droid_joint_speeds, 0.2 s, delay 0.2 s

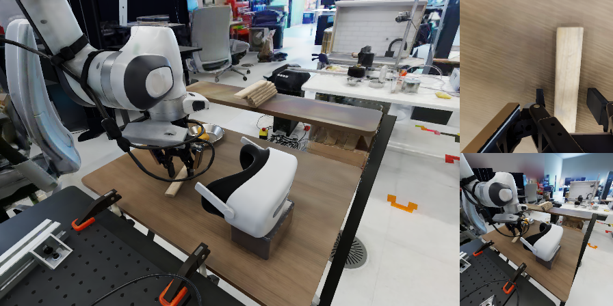R joints 7 32 3 -131 -7 163 -7, 506 96 16, 0 -1 -100, -39 92 -1, 47. Camera 196 -318 404, 65 52 -55, 60 -80 -4

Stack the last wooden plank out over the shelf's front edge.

[0.00, 0.01, 0.00, 0.00, 0.00, 0.00, 0.00, 0.45]
